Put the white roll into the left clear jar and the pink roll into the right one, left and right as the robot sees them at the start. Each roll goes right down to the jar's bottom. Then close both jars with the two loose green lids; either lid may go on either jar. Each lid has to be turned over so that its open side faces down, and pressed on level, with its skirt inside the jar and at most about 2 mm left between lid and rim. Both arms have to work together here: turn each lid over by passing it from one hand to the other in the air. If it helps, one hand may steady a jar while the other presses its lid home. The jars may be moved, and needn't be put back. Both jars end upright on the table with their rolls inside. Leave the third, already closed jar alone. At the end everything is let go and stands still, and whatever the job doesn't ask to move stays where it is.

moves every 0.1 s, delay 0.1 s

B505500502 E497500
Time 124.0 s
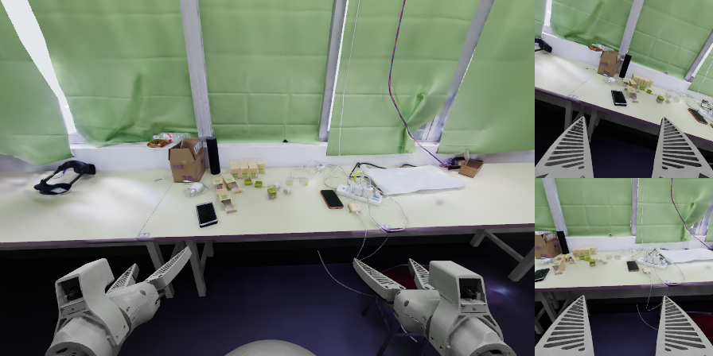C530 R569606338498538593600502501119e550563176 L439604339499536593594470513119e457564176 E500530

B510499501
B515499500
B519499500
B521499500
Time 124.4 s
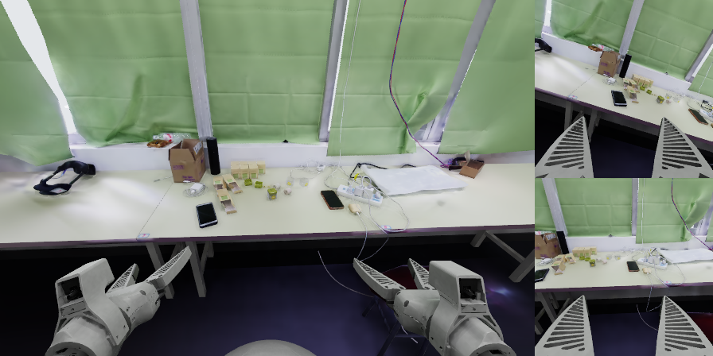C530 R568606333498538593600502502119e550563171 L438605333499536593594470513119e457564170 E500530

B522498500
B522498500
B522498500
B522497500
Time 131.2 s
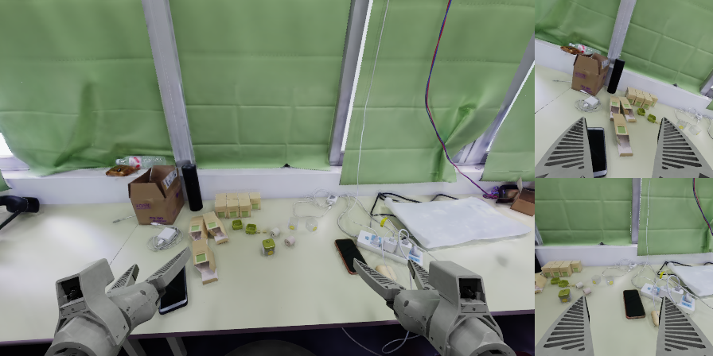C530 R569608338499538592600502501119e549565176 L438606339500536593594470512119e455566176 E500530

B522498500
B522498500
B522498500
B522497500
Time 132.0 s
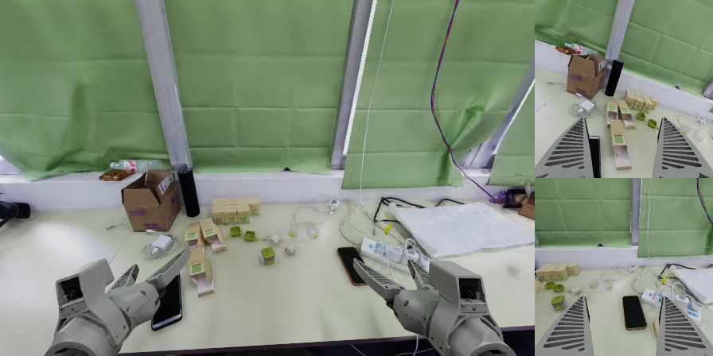C529 R574605334499538592600502501119e555562172 L444603336499536593594470512119e461563173 E500530

B522497500
B522497500
B522498500
B522498500
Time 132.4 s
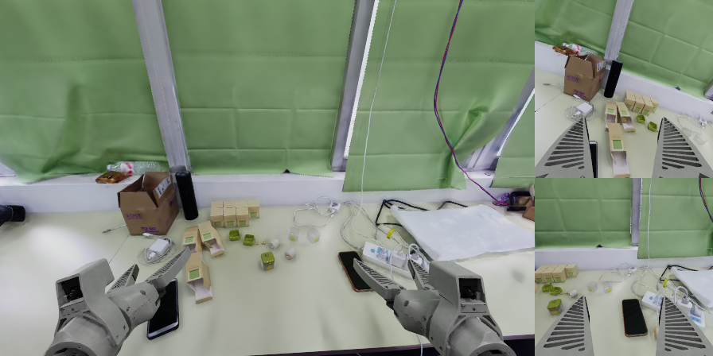C530 R565610339498538592600502501119e547566178 L435608340499536593594470513119e453568177 E500530

B522498500
B522497500
B522497500
B522497500
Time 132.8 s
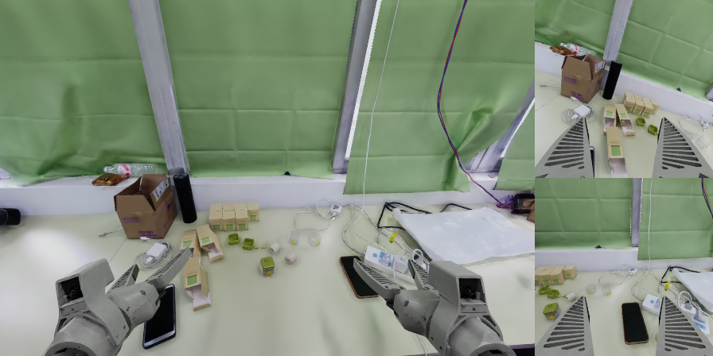C530 R568604337497538592600502502119e551561175 L438602337498536593594470513119e457562174 E500530

B522497500
B522497500
B522498500
B522498500
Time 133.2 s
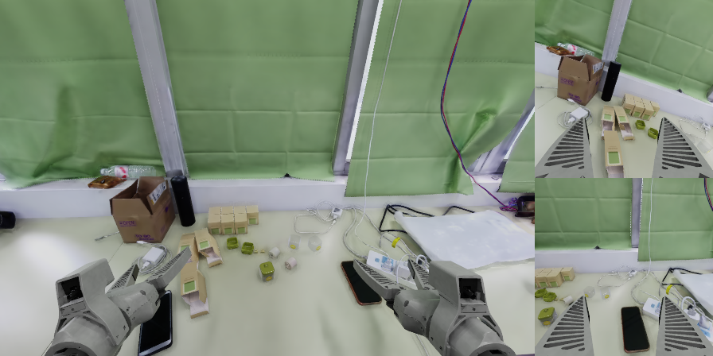C530 R571603334497538592600502502119e554560172 L441601333498536593594470514119e460561171 E500530

B522498500
B522497500
B522497500
B522497500
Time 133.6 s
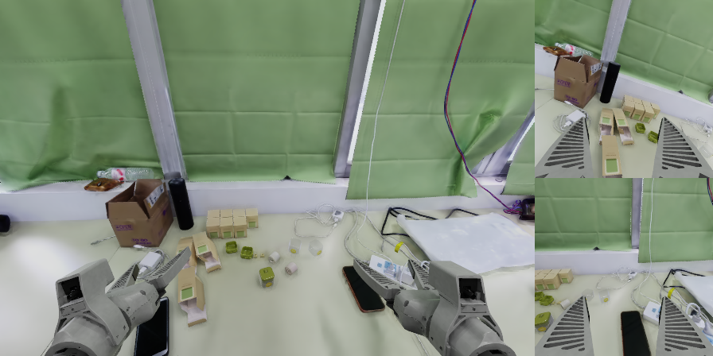C530 R568606337498538592600502502119e550563175 L437604337498536593594470513119e456564174 E500530

B522497500
B522497500
B522497500
B522498500
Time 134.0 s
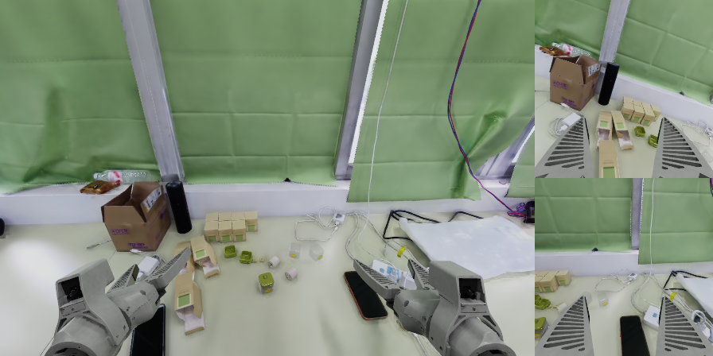C531 R564610335498538592600502502119e546567173 L434608335499536593594470513119e453568172 E500530

B522498500
B522498500
B522497500
B522497500
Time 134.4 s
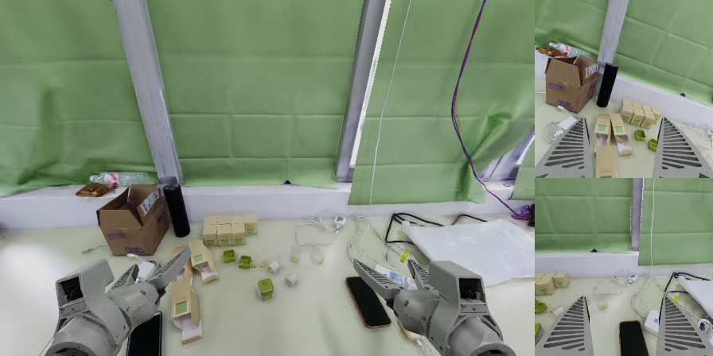C530 R567604334498538592600502501119e548561172 L437602335499536593594470513119e454562172 E500530

B522497500
B517498500
B512498500
B508498500
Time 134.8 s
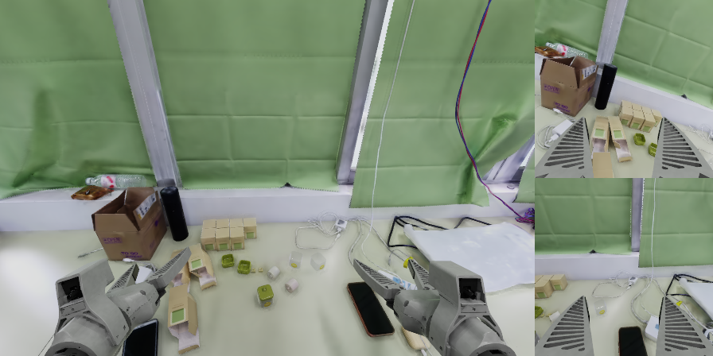C530 R567608335497538592600502502119e549564173 L436606335498536593594470513119e455566172 E500531

hold
E500593
E500593
E500555
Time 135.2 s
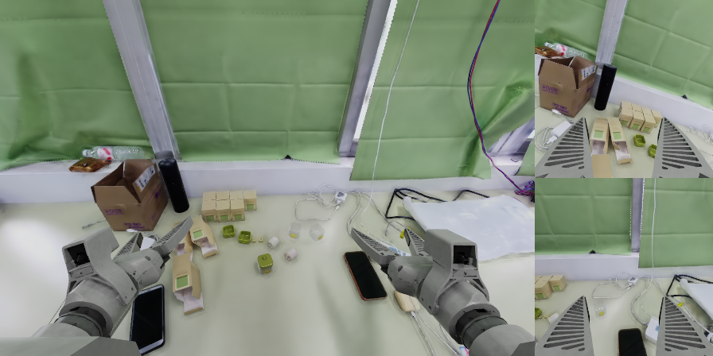C537 R568606334497538592600502502119e551563172 L438605334498536593594470514119e458564171 E500539

E500512
hold
hold
R495502502499497500460
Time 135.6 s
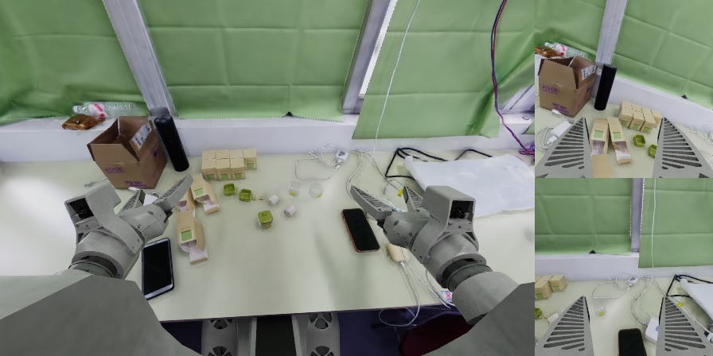C548 R567602339498538592600502502119e550560177 L437600339499536593594470513119e456560176 E500548

R490505504498493499460
R480508509497487499460
R473510512497483499471
R470512514497482498479
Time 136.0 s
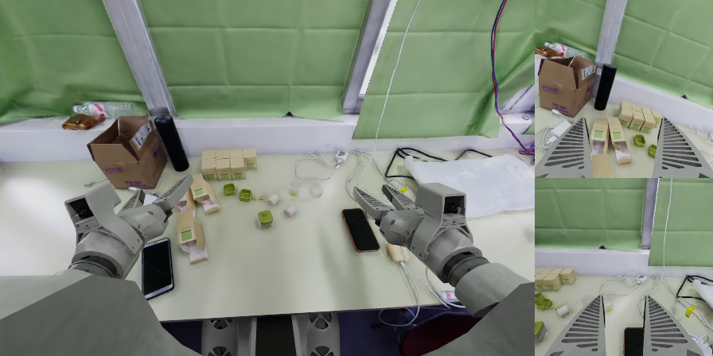C548 R562605341487541590599501514059e556566181 L437600339499536593594470513119e456560176 E500548

R471513514496481498495
R471513514496481498500
R471512515496481497500
R470513515494484496500
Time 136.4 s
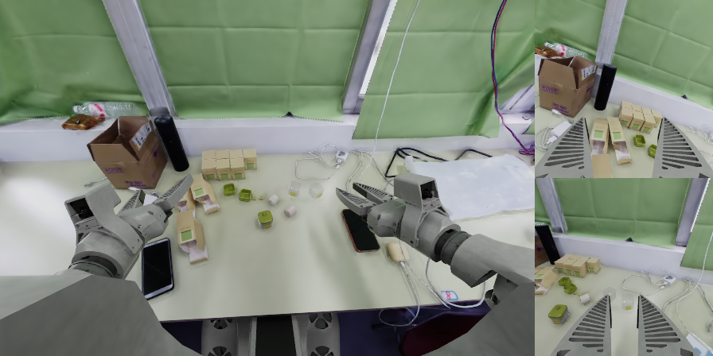C548 R550611346465547581592500539045e570581194 L437600339499536593594470513119e456560176 E500548

R471513516493488494500
R478508512495492495500
R481508513494495494500e521520555
R474512514491496492500
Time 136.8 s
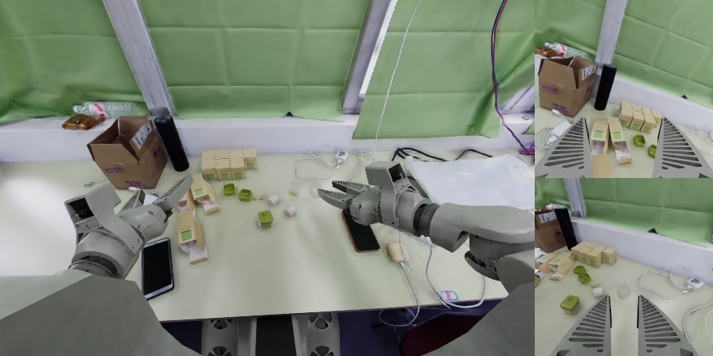C548 R539616350457557570585499553045e583591215 L437600340499536593594470513119e456560176 E500548

R477509515492496491500
R480504518493496491500
R491506513495498493500e553481568
R487512515491498490500e542479589
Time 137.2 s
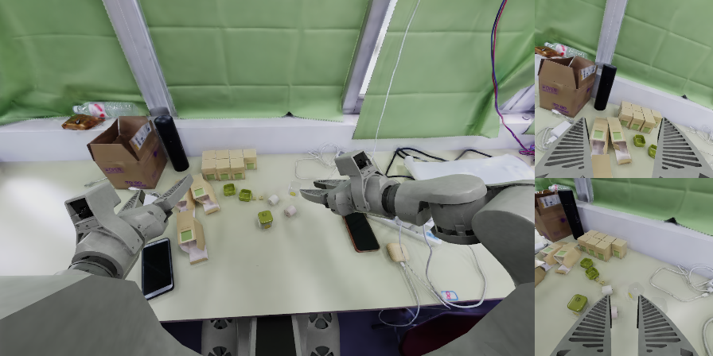C548 R528620353457566562582499558045e591595239 L437600339499536593594470513119e456560176 E500548

R486512516491498489500e534476592
R485512521488497485500e521470612
R487512525485496482500e526447627
R491509527483495480500e531416636
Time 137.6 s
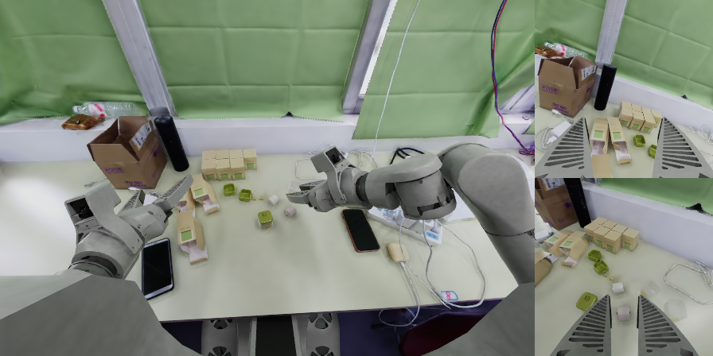C548 R517626353458575551577500563045e599589261 L437600340499536593594470513119e456560176 E500548

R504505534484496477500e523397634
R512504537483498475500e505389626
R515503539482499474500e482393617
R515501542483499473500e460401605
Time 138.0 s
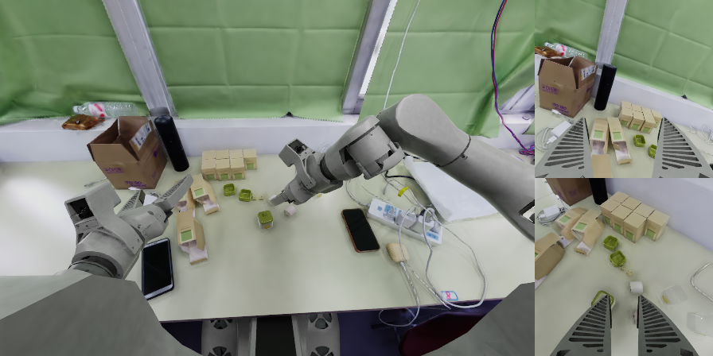C548 R507631353465588531569502572045e601572294 L437600340499536593594470513119e456560177 E500548

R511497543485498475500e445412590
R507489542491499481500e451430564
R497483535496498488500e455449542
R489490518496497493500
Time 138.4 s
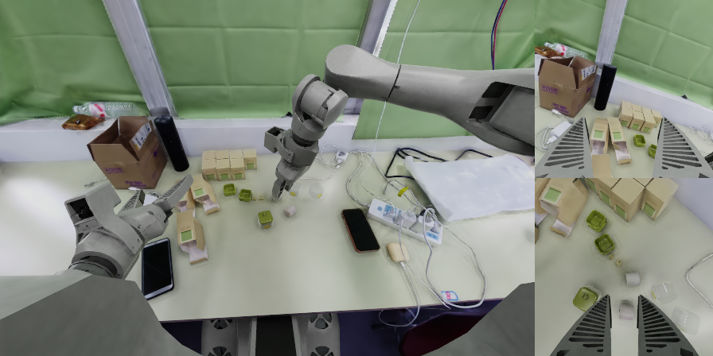C548 R510634362488598513567499574045e588549319 L437600340499536593594470513119e456560177 E500548

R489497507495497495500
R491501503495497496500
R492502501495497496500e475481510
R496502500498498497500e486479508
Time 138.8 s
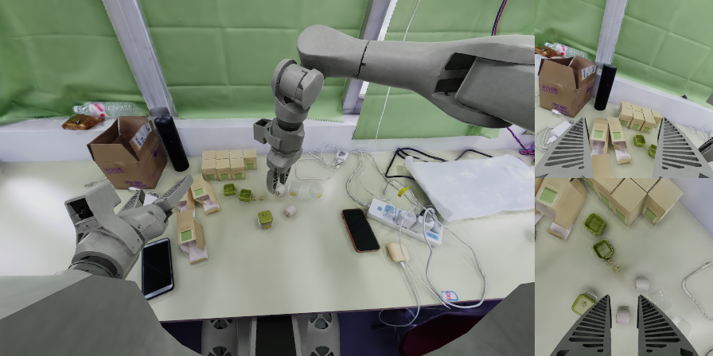C548 R507634364495600505565499576045e575542325 L437600340499536593594470513119e456560177 E500548

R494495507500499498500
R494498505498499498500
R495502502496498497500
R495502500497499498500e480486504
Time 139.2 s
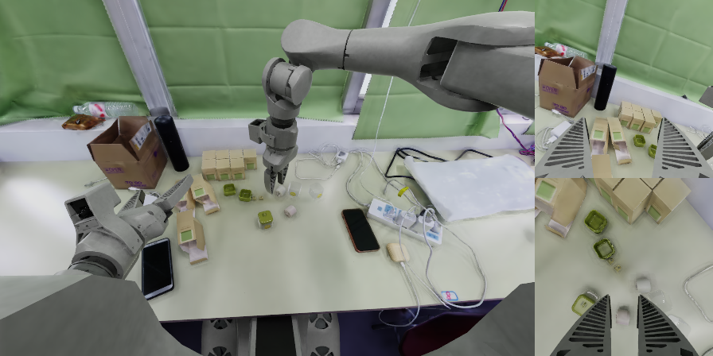C548 R506634366498600502563500578045e568537328 L437600340499536593594470513119e456560177 E500548

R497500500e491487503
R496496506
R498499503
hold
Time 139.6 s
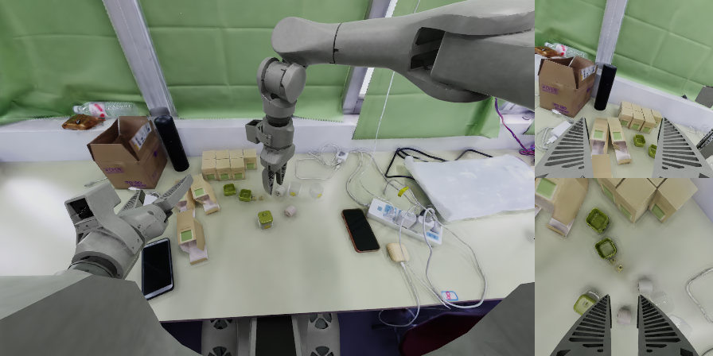C548 R505634365500600500563500578045e564534328 L437600340499536593594470513119e456560177 E500548

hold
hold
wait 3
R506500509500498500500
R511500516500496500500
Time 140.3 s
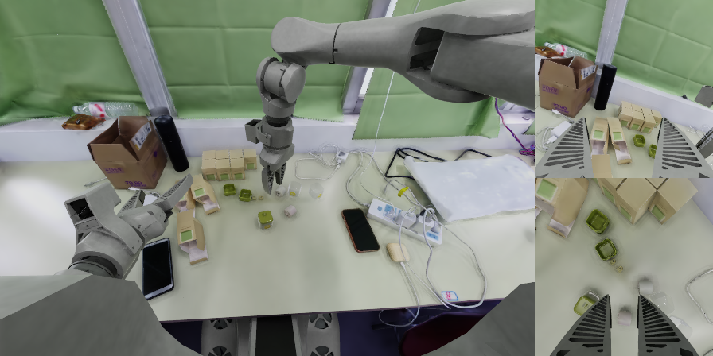C548 R505634367500600500562500578045e564533328 L437600340499536593594470513119e456560177 E500548

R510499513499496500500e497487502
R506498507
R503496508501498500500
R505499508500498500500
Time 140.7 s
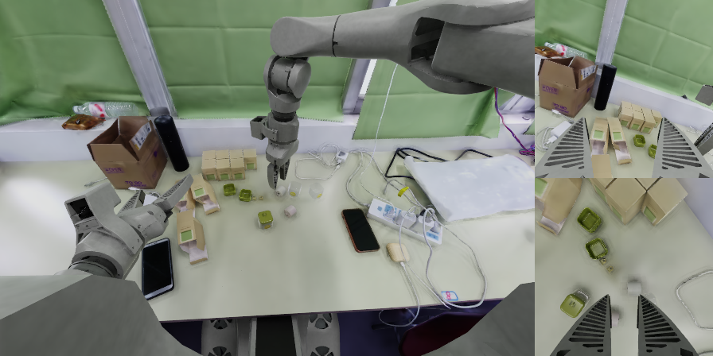C548 R508634371500600500559500581045e563530329 L437600340499536593594470513119e456560177 E500548

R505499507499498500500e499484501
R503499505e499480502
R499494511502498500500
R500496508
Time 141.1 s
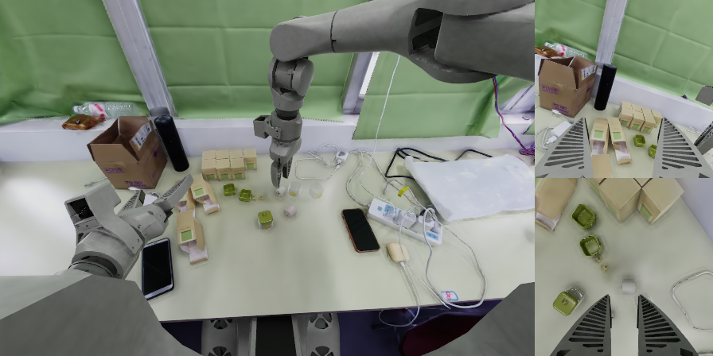C548 R510635374500600499557501582045e563526329 L437600340499536593594470513119e456560177 E500548

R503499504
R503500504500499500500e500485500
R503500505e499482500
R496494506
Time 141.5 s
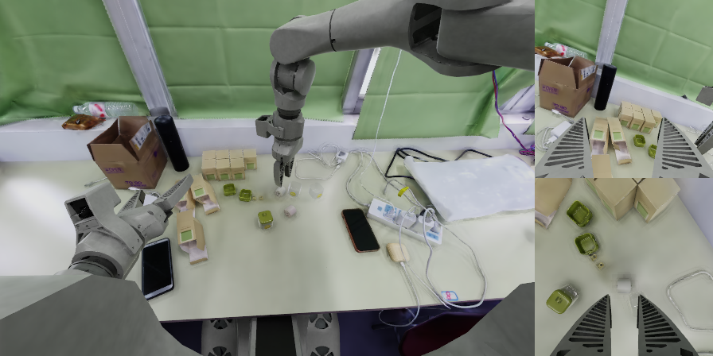C548 R512635375501600499556500583045e563523329 L437600340499536593594470513119e456560177 E500548

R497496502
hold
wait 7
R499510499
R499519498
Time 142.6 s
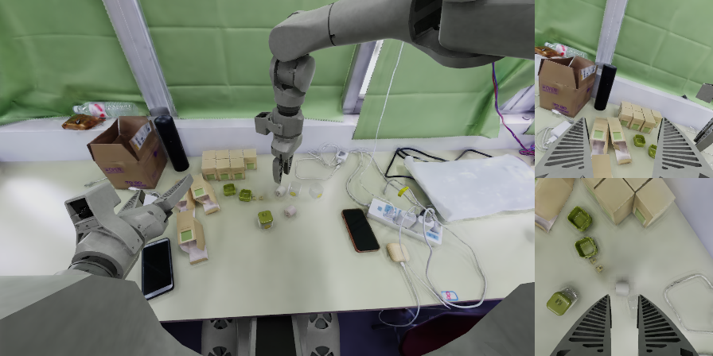C548 R511634377500600500555500583045e562522329 L437600340499536593594470513119e456560177 E500548

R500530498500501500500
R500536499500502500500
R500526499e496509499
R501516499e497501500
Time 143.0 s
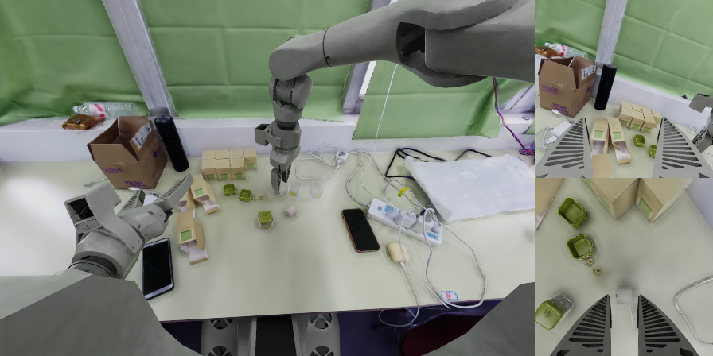C548 R511645376500600499557501582045e561527329 L437600340499536593594470513119e456560177 E500548

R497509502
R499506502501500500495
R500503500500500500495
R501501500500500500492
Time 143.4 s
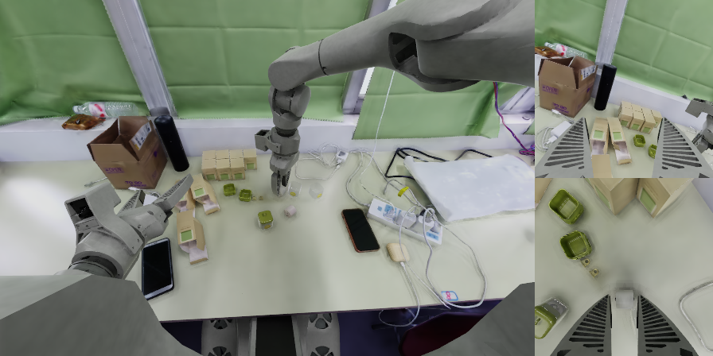C548 R511648376500600500557500582042e560528329 L437600340499536593594470513119e456560177 E500548

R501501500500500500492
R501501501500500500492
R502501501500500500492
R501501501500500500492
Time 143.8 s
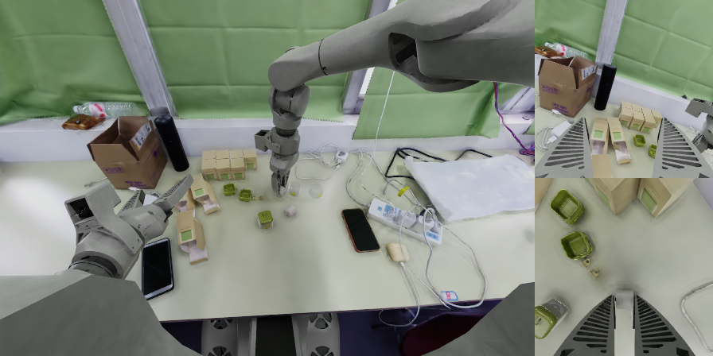C548 R511649376500600499557501582030e560528329 L437600340499536593594470513119e456560177 E500548

R501500501500500500492
R501500500500500500492
R500500500500500500492
R500500500500500500495
